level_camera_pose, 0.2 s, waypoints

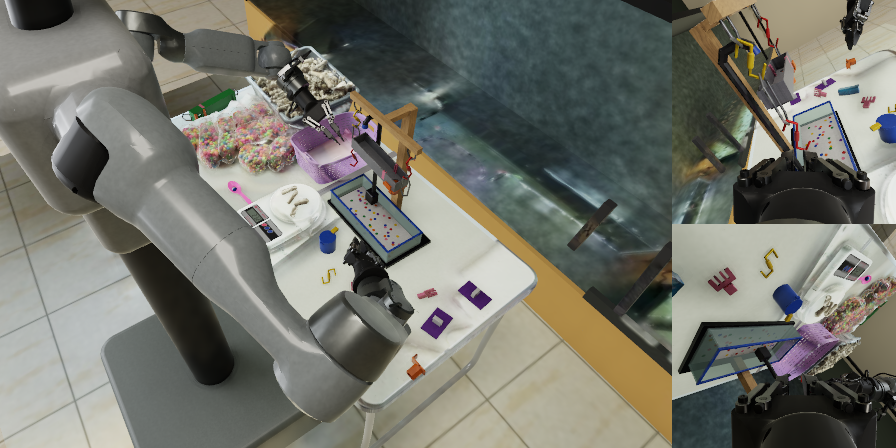R 51 876 666, -8 41 91, -82 -54 17, 19. L 10 858 1000, 64 46 -61, -76 43 -48, 14. Camera 1059, 0 77 63, 100 0 0
R513719416492541591418446517019 L502714500564546439424543452014

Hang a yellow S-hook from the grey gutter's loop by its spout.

R507728416488553584407464509018 L503714500564546439424543452014
